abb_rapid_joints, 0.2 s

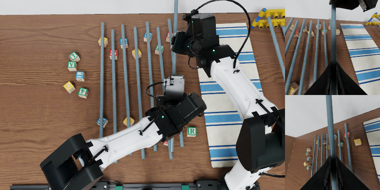R joints 15 106 84 -20 -13 27, 491 -86 204, 65 38 -66, 6 -89 -46, 12. L joints -59 101 68 -17 -36 -43, 316 -75 159, 77 -13 -62, -9 -99 10, 12. Camera 17 31 925, 35 0 -94, -1 -100 0
T_ROB_R: MoveAbsJ [15.3,106.1,83.5,-20.2,-12.9,27.4], vmax, fine, tool0;
T_ROB_R: g_MoveTo 12.0;
T_ROB_L: MoveAbsJ [-59.5,101.2,67.8,-17.0,-36.0,-43.0], vmax, fine, tool0;
T_ROB_L: g_MoveTo 11.9;

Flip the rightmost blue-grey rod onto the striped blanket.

T_ROB_R: MoveAbsJ [15.3,113.7,95.5,-31.4,-14.9,31.3], vmax, fine, tool0;
T_ROB_R: g_MoveTo 0.0;
T_ROB_L: MoveAbsJ [-54.7,100.7,76.7,-31.6,-26.1,-42.0], vmax, fine, tool0;
T_ROB_L: g_MoveTo 0.0;
